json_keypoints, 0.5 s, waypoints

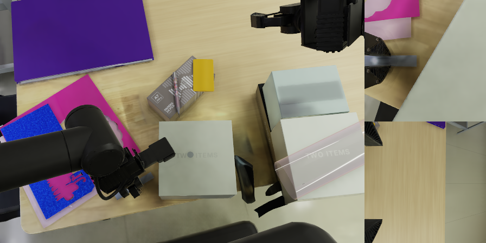R 588 -308 252, 66 0 -75, 0 -100 1, 108. L 295 122 13, 0 0 -100, -94 -34 0, 18. Camera 154 17 880, 32 -7 -94, -21 -98 0
{"right": {"points": [509.2, -307.8, 342.6, 588.4, -244.2, 252.1, 588.6, -372.2, 252.8]}, "left": {"points": [295.2, 122.2, 133.4, 277.0, 116.0, 13.5, 312.3, 128.8, 13.4]}}

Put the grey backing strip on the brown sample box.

{"right": {"points": [509.2, -307.8, 342.5, 588.2, -244.1, 252.0, 588.4, -372.1, 252.6]}, "left": {"points": [294.4, 122.4, 141.7, 278.9, 117.3, 21.8, 307.6, 127.7, 21.6]}}
